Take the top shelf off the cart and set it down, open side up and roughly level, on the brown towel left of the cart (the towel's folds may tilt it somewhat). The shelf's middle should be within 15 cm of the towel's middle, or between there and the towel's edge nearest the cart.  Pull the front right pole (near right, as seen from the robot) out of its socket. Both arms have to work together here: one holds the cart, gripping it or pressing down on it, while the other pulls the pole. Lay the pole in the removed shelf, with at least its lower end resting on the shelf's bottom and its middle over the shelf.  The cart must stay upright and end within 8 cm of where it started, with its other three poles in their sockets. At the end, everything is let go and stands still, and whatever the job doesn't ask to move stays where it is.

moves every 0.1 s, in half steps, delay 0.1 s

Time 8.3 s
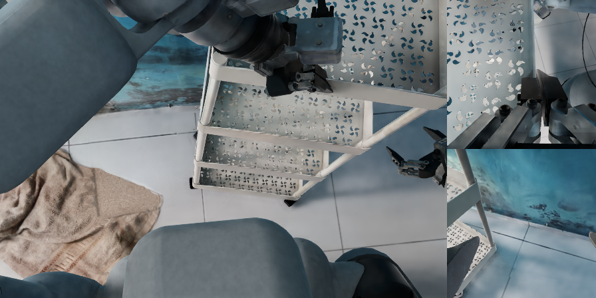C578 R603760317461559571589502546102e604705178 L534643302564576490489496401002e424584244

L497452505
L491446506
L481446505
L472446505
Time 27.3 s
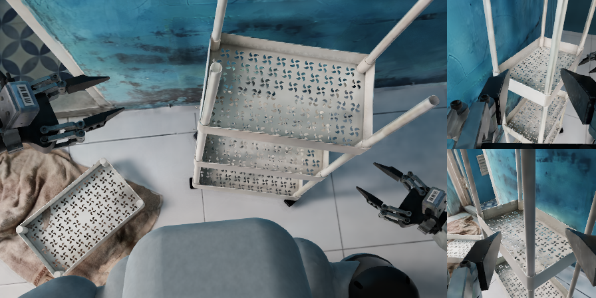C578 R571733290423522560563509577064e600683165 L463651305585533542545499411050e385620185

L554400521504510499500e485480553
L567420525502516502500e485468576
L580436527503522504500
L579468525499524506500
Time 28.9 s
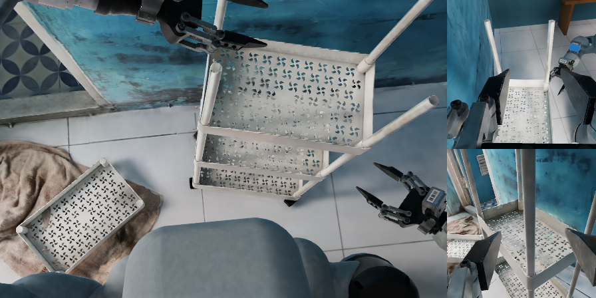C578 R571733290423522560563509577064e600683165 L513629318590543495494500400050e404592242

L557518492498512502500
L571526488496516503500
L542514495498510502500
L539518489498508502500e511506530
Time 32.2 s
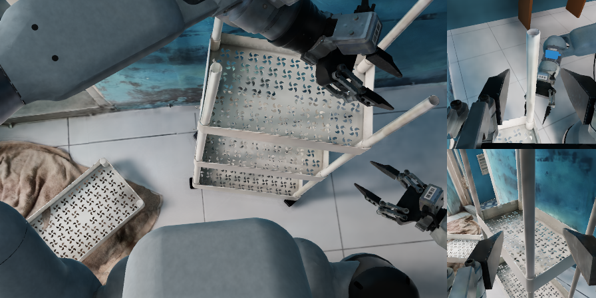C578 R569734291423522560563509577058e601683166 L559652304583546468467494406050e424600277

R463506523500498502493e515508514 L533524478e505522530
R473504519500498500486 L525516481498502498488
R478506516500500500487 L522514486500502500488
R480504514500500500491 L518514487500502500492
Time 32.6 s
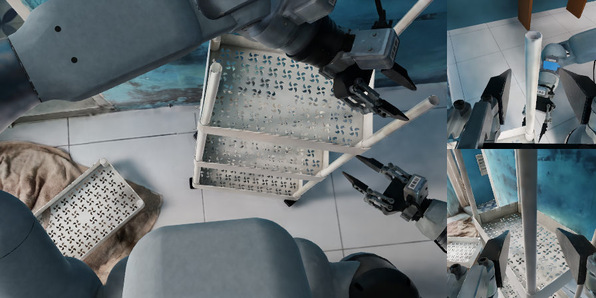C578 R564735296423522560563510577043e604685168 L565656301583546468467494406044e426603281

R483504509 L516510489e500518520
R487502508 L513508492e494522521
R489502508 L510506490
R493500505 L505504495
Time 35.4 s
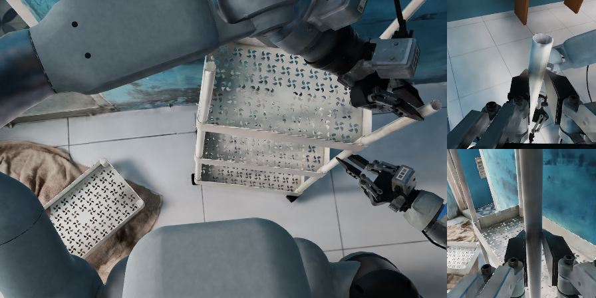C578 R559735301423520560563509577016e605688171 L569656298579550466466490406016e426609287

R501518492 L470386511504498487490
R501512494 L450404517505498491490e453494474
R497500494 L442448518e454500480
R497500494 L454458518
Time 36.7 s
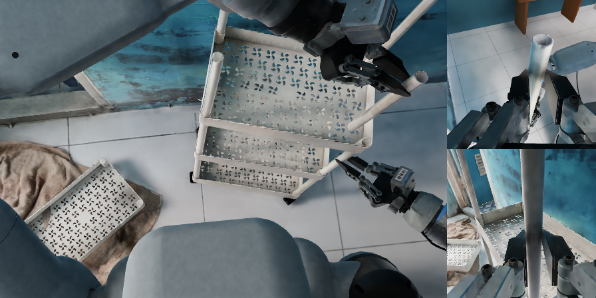C578 R559737300423522560563510577016e605688170 L556635299582547467466493406016e415606281

hold
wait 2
L477498518502494500490
L451496535504486501490
L439496543502482502490
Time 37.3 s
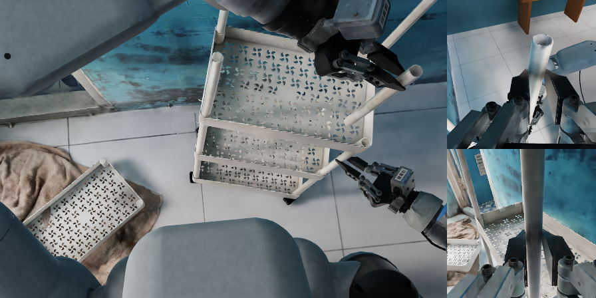C578 R559737300423522560563510577016e605688170 L553634302583547470469494405016e413607279

L459500523500490502490
L458502526502490502490e476488468
L449500531502486502490e470486458
L438494539502484502490
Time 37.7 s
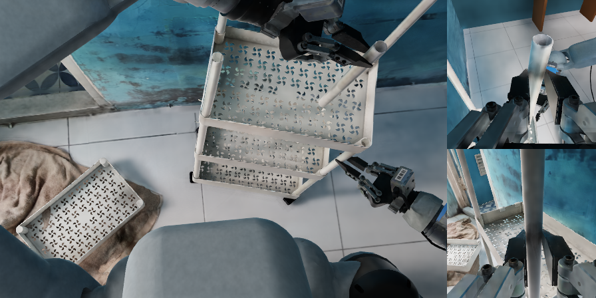C578 R559737300423522560563510577016e605688170 L545634308585548478477495403016e406606274

L458500526500490502490
L458500526500490502490
L449500531502486502490e477492463
L440494539502484502490e474492456
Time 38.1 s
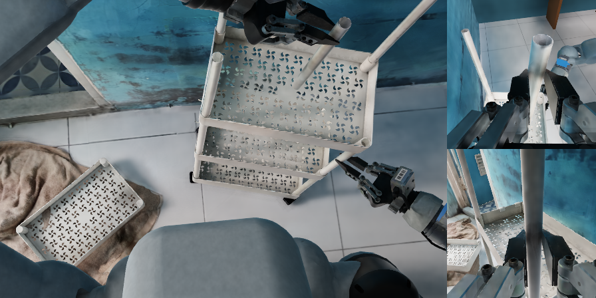C578 R559737300423522560563510577016e605688170 L533633317587549488488497401016e400606268

L457498524502488502490
L455500524502488502490
L446502528500486502490
L435500536502484502490e477498459
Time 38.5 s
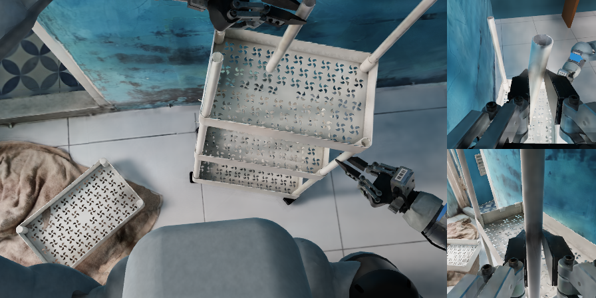C578 R559737300423522560563510577016e605688170 L524632322587549497497499400016e395606262

L457500522502490502490e490490465
L452504504500490502490
L438510497498488500490
L426512497500484500490
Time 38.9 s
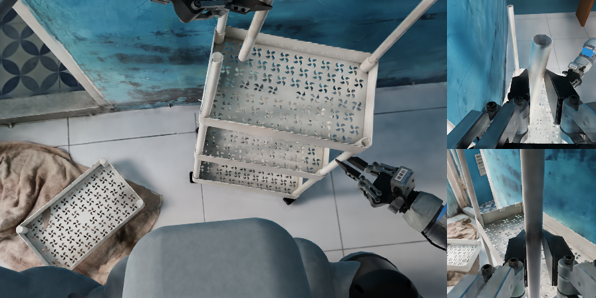C578 R559737300423522560563510577016e605688170 L514632327586550505506500400015e391606255

L454510494500490500490e480502453
L457510485500492500490e483500448
L442516480498490502490
L429516480498486500490
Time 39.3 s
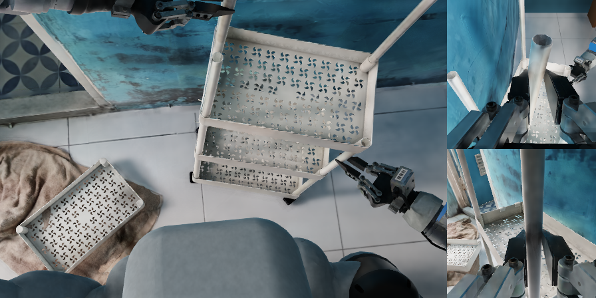C578 R559737300423522560563510577016e605688170 L500634326586550514516500401015e383609243

L454512484500492500490
L454514482500492502490e483512450
L442516480498490502490e481516438
L431514478500488500490
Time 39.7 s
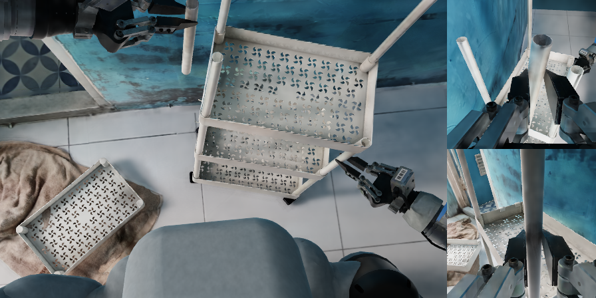C578 R559737300423522560563510577016e605688170 L488636323584550521524500403015e377614233

L453512484500490500490
L458520483498492500490e490516453
L450532480496490503490e491516447
L438538480495488505490
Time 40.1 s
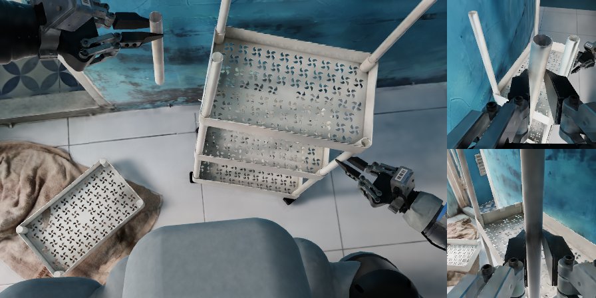C578 R559737300423522560563510577016e605688170 L477639320582551527531500405015e373620223

L461524485496492503490
R500500500500500500507 L475536486495496505490
L475558486492496510490e513484467
L473570482490496510490e520474464
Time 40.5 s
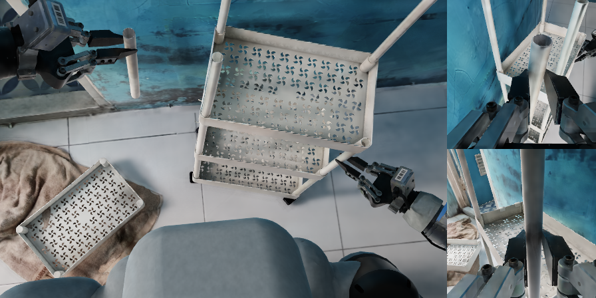C578 R559737300423522560563510577016e605688170 L469647318578555530537499407015e370624217

L480550487494496509490
R502500500500500500528 L484550489492496510490
R502500500500500500528 L481562487490496512490e521474482
R504504499500500500521 L479574485488496512490e527466479
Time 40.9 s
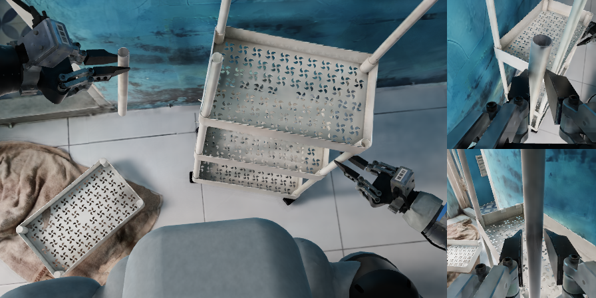C578 R558736299423521560562510578029e605688170 L464658316573561529540496408015e373621212

R504504499500500498506 L485552486491496508490
R510502496500502498523 L486552488491496508490
R513500494500502500522 L480562489490496510490e531462491
R514498489500500500516 L477574486488496512490e539452491
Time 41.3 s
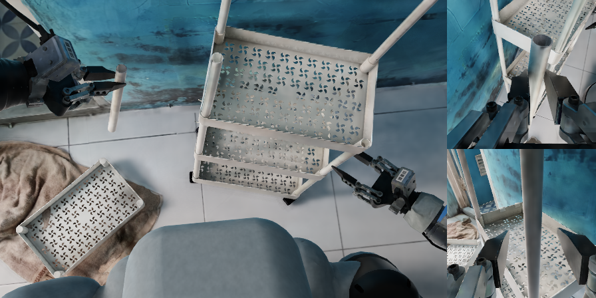C578 R559736299423521560563509577049e605687170 L461668315569567528542494410015e376618209

R513500494500500500505 L483554487492496510490
R517498491500500500511 L486552488491498508490
R522496486500500500510 L481562487490496510490e525468506
R526496483500502498507 L479574485488496512490e532462509
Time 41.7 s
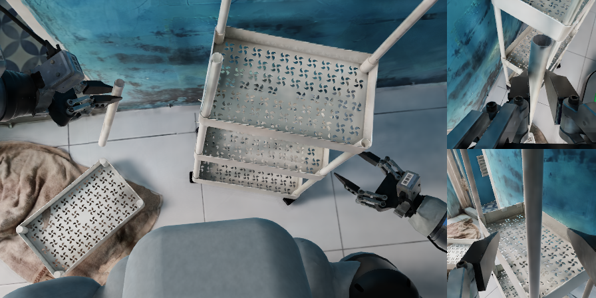C578 R561736297422521559562510578067e604687169 L457679313563573525545492411015e380612209

R520498488 L485554486492496510490
R520496488500500500509 L486554488491496508490
R522494486500500500509 L481564487490496510490
R527496483500502500507 L477574484488496512490e523472526
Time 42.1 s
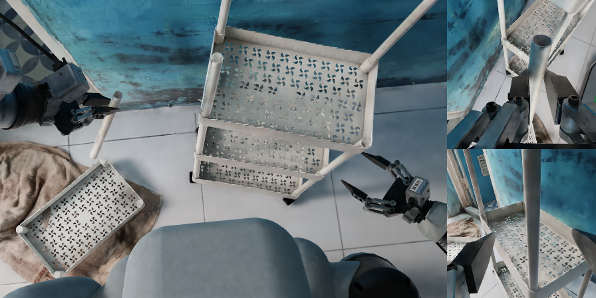C578 R565734294422521559562509578078e603685168 L452692311556579523549490413015e385606211

R520498488 L485552486491498508490e526472520
R520498488500500500509 L485554486489496508490
R522494486500500500509 L481564487490496510490
R527496483500502498506 L478574481488496512490
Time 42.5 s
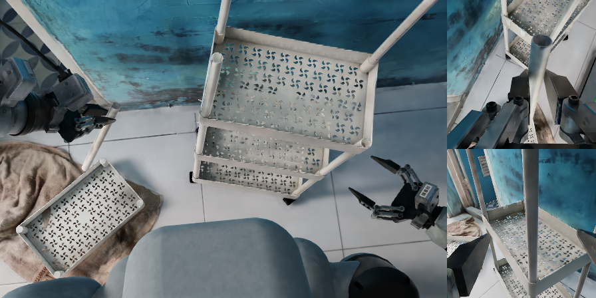C578 R568734292422521559562509578084e602683167 L449702310551584520552489415015e388603215

R520498488e504476499 L487552484489496508490
R518496489500500500508e511474502 L487552484489496508490
R520498486498500500508 L481564487490496510490e514486542
R524498484498500500506 L478574481488496512490e515486552
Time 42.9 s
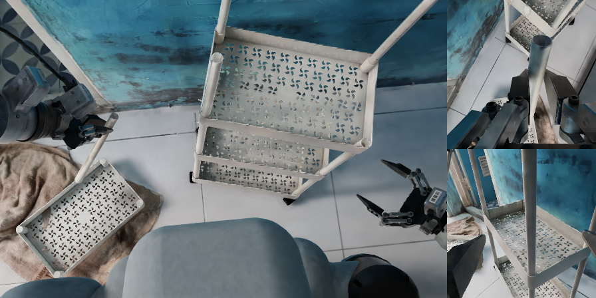C578 R572732289423521560562509578094e602679166 L444715307543589516556487418015e389601221

R518498489 L485554484491498508490
R513498494e509476503 L487552484491498508490
R511498494e511472504 L481562487490496510490
R511500494 L480572481486496513490
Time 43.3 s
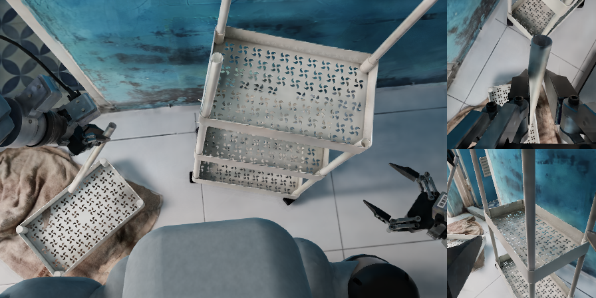C578 R575732287422521559562510578098e603677166 L440727305537592512559487420015e390600230

R510500496 L487552486489498508490e513496551
R504500499 L488550488491498508490
Re509478506 L480562489492496512490
Re512474508 L479572483488494512490
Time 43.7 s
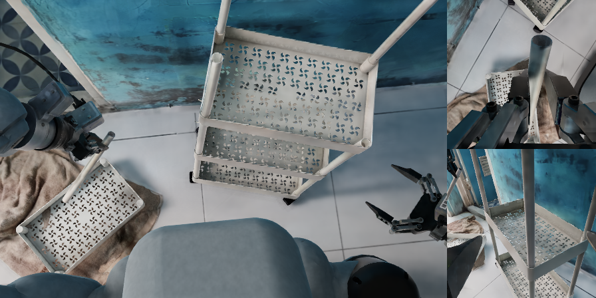C578 R576731286422521560562510578098e604675166 L436739304530595507562487422015e392600240

R502504498 L487550484489496508490
L485550486491498508490
L482560489492496510490
Re509478506 L479572483488496510490e517522576
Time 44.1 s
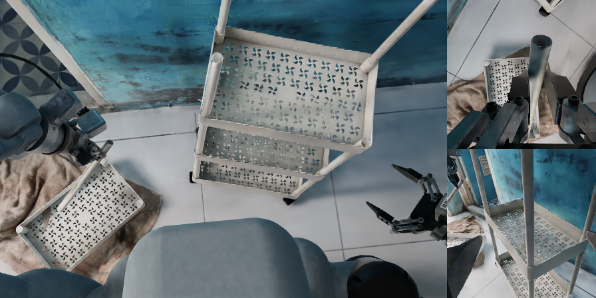C578 R576732286422521559562510578098e605672167 L433748302524597503564487425015e392603250

Re509476506 L486550488491498508490e521512559
L484550489492496510490
L482560489490496510490
L479572483488496510490
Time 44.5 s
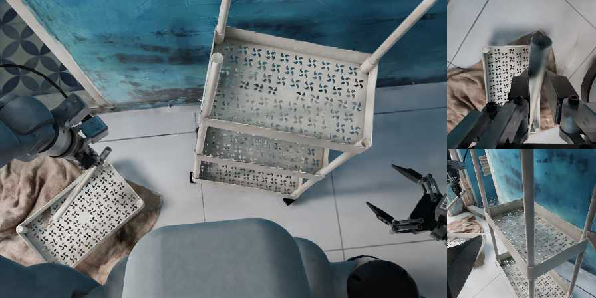C578 R576732286422521559562510578098e606670168 L428761300516599497568487428015e395607263

L486550490491496508490
L488550488492498510490
L482560489492496512490e523538563
L479572483488496510490
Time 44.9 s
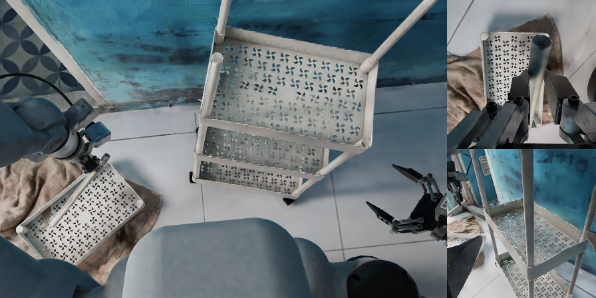C578 R576732286422521560562510578098e606670168 L425773298509599491571488431015e396614274

L486552488491498508490
Re502490502 L484552491492496510490
Re502488502 L482560489490496510490
L479570485488496512490
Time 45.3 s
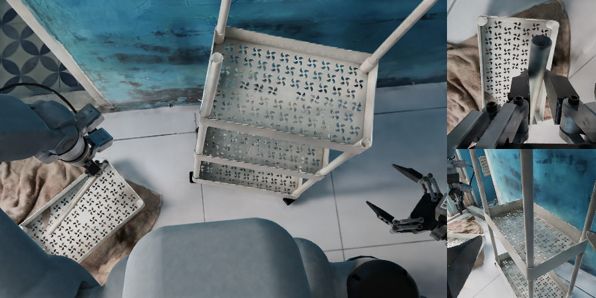C578 R576732286423521560562510578098e607669168 L421782296503599486574488434015e400622284

L486550490493498507490e528542544
L488552490493498507490e530544543
L477562486490496512490
L475572484488496512490
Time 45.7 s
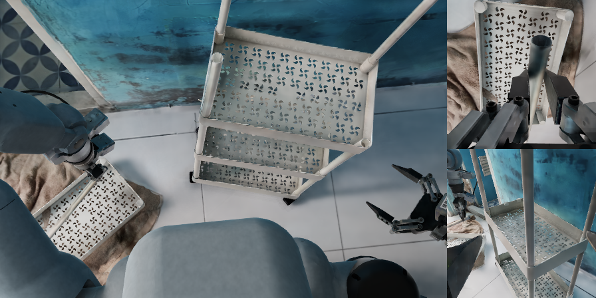C578 R576732286422521560562510578098e607669169 L417795294496598480576490436015e405633294

L486550490491496508490
L486550492493496507490
L482560491492496510490e533564535
L479568485490496512490e537574536
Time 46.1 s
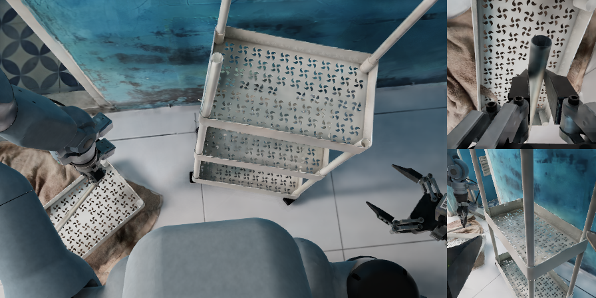C578 R576732286423521560562510578098e607669169 L413807292490596474579491439015e408644301

L484552489492498510490
L486544490493498507490
L491540495495498505490
L491536494495498505490
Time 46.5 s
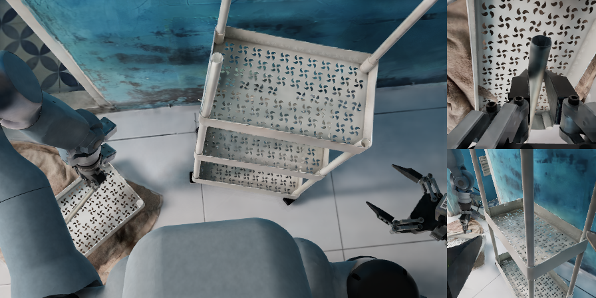C578 R576732286423521560562510578098e607669169 L410816290485594469581493441015e413655305

L495530493495498505490
L497524494494498503490
L499520496
L499516496498498502490
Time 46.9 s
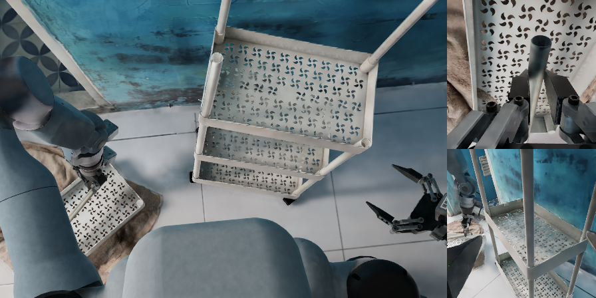C578 R576732286423521560562510578098e607669169 L407822289482592466582494442015e415662307

L501514494e517516507
L501512494496500503490e517516507
L497512494
L499514494496498501490
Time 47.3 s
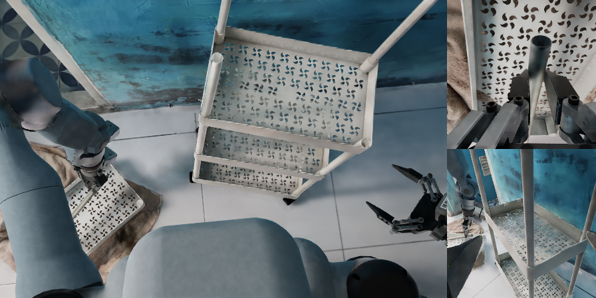C578 R576732286423521560562510578098e607669169 L406825289481592465582495443015e417665308

L503508495
L504504497
L506500497
L506500497
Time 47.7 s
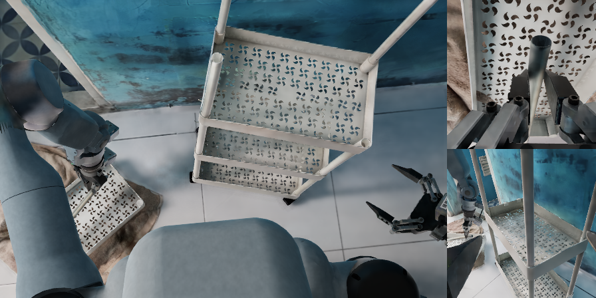C578 R576732286423521560562510578098e607669169 L406826289481591464582495444015e417667308

L505500495
L505500495
L504500497
L504500497
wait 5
L500510498
L502518498502500502490
